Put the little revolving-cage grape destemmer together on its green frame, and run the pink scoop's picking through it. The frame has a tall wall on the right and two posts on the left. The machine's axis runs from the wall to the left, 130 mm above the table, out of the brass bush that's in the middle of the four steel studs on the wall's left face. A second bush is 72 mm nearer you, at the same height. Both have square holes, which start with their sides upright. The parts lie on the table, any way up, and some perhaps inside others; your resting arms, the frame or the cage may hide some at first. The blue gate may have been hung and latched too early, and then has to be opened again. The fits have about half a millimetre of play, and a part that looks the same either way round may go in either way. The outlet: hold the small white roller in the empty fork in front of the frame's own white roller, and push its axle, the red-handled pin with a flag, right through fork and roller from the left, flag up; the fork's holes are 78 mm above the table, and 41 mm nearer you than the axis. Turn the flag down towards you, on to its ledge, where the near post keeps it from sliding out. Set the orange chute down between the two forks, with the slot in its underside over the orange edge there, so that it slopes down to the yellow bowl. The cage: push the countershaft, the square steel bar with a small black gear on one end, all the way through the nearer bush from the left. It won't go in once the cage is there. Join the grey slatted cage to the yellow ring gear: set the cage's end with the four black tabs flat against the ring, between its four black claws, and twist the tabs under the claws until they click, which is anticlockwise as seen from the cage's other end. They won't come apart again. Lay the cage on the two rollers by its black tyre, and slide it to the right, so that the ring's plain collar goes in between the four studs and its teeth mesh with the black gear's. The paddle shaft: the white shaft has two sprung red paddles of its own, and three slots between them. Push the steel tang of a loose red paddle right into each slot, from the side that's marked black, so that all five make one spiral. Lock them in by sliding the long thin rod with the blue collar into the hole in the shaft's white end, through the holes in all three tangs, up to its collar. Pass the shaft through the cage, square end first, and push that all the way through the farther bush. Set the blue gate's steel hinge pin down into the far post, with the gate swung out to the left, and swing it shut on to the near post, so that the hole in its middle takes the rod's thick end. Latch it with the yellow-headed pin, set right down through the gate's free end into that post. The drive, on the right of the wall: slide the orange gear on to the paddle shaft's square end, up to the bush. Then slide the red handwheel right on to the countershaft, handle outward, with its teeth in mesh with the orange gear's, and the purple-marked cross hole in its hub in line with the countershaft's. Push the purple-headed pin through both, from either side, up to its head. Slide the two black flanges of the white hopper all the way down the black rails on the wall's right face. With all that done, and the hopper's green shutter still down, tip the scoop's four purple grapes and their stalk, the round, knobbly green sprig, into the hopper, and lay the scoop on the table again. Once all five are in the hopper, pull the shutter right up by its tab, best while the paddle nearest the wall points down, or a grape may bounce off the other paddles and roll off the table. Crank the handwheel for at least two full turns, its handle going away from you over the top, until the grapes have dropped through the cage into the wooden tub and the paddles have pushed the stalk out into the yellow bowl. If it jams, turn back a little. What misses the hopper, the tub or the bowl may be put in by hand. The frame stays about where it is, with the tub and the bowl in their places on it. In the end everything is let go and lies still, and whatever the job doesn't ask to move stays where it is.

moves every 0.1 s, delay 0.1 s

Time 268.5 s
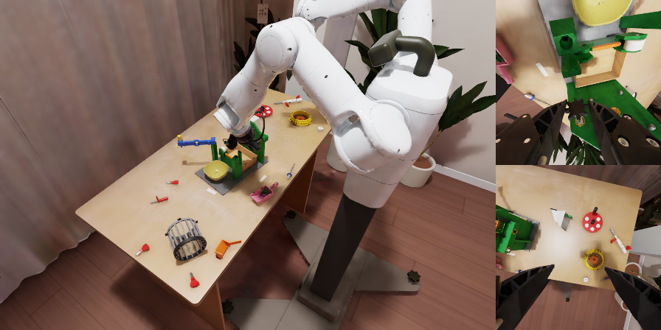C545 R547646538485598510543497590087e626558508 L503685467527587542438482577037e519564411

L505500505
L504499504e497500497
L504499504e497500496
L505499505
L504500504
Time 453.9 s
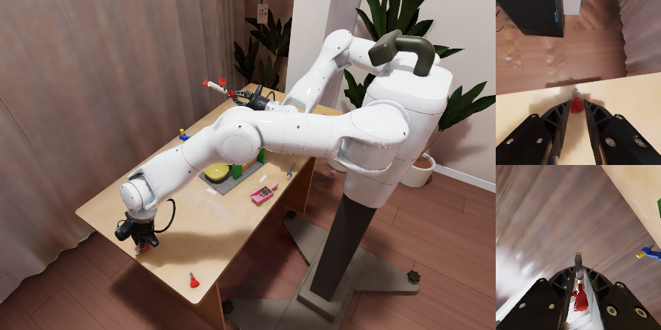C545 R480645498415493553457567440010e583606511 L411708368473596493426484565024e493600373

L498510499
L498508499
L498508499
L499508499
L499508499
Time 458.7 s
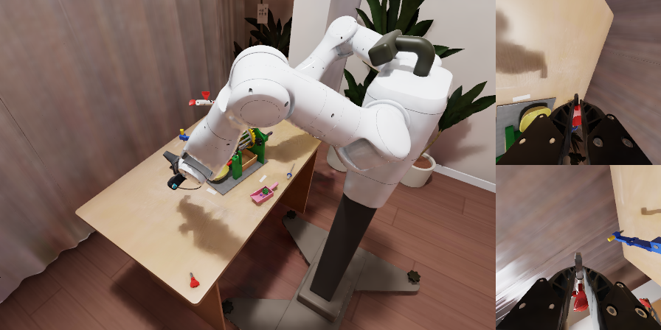C545 R466647486401506512498580439010e584595512 L438672421454566559427434517010e503562359

L514484523510498502490
L517481529512499502490
L512489518507500501490
L511487518507499501490
L514482523510498502490
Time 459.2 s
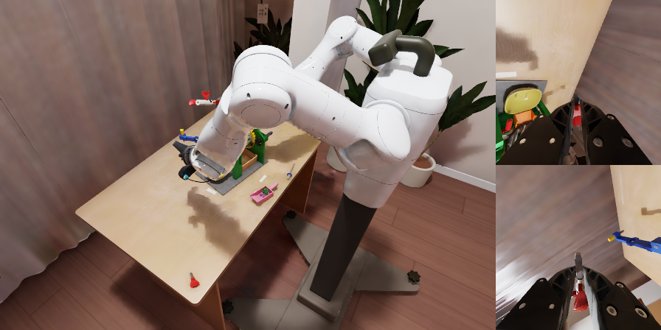C545 R466647486401506512497580439010e584595512 L443665432450555567429430504010e504562357

L518481529512499502490
L512489518508499501490
L513490517507499501490
L514485523510498502490
L519483528512499501490
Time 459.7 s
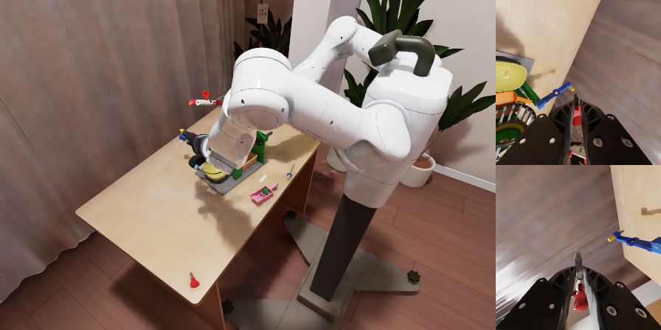C545 R466647486401506512497580439010e584595512 L449656443445540573432427489010e503563357

L513491518507500500490
L513490518507499501490
L514484523510498502490
L520484529511499501490
L513491518507500501490
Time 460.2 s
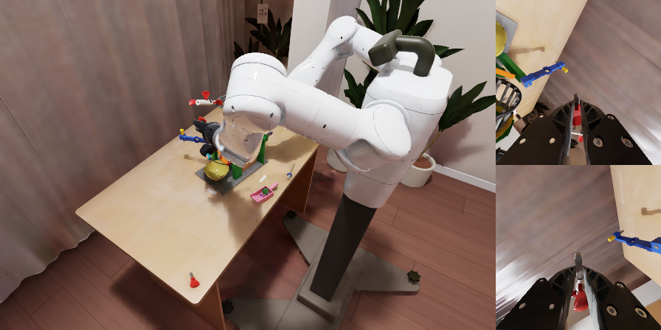C545 R466647486401506512497580439010e584595512 L455647454441524577436428474010e501566360

L514491519507500501490
L515485524510499502490
L520483529511499502490
L514491518507500501490
L512493516506500500490e496510507
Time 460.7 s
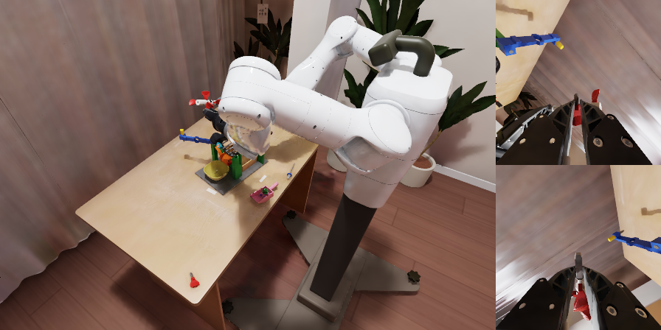C545 R466647486401506512497580439010e584595512 L462640466439508579439432460010e498571367

L510490516507499501490e496511509
L511489518506500501490
L510492515505500501490
L507493511504500501490
L506496509503500501490
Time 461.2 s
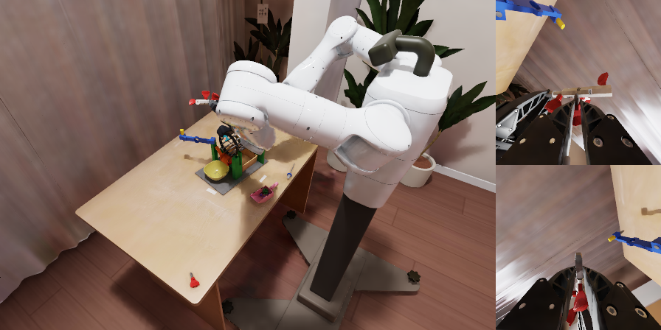C545 R466647486401506512497580440010e584595512 L466635473437499578441435452010e497575372

L505496507503500501490
L505497506
L502498507502500501490
L501499508504499501490e497512505
L502501508504500501490e496514504
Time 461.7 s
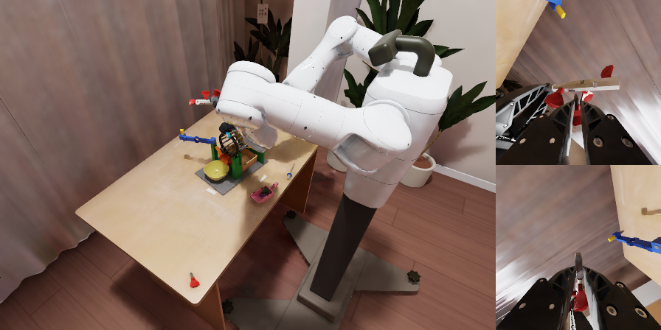C545 R466647486401506512497580440010e584595512 L467633476437494577442437448010e497577375

L501502506
L500501503
L501500502
hold
hold
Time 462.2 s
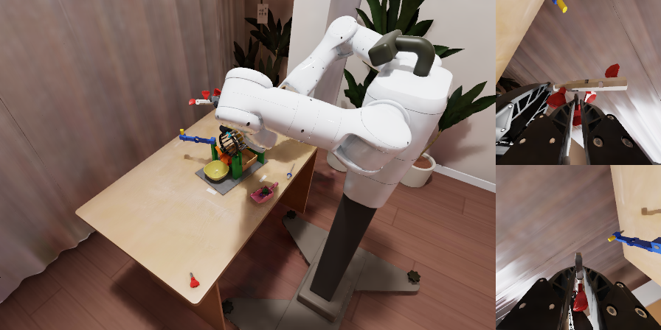C545 R466647486401506512497580440010e584595512 L467634477437493577442438447010e496580376

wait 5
L500500500498500500490
L499500501497500499490
hold
L498500499
L497502499
L496504498
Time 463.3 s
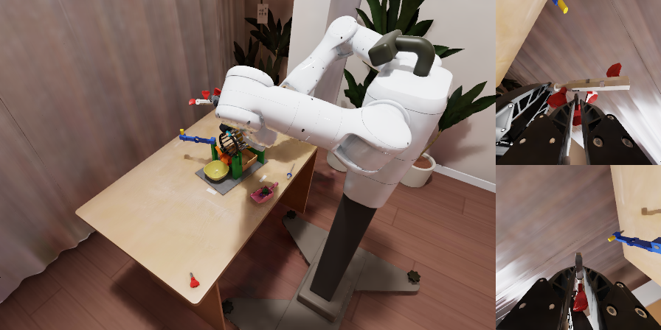C545 R466647486401506512497580440010e584595512 L467634478437495577442437448010e496579376

L495506498
L494507498
L494507498e497508494
L494508497e497508494
L500500500500500500490
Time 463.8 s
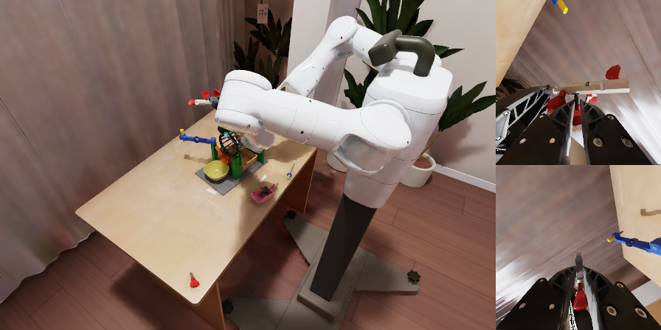C545 R466647486401506512498580440010e584595512 L465635478438494578442437448010e495581375

R500497501 L500500500
R500497501
hold
L497504499
L496506499
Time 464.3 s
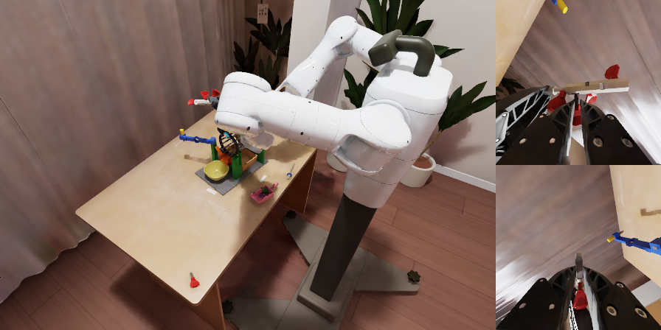C545 R466647486401506512498580440010e584595512 L465635478438493578442437448010e495581375

L495507498
L500500500500500500490
L500500500
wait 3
L498504499
L496506499
L496506499
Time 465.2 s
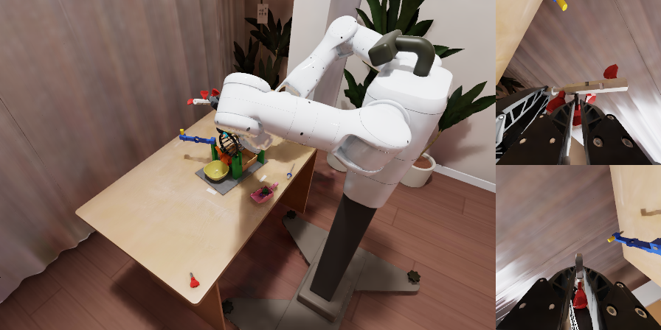C545 R466647486401506512498580440010e584595512 L464635479439492578442438448010e495582375

L500500500500500500490
L500500500
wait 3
L498503499
L496506499
L495508499
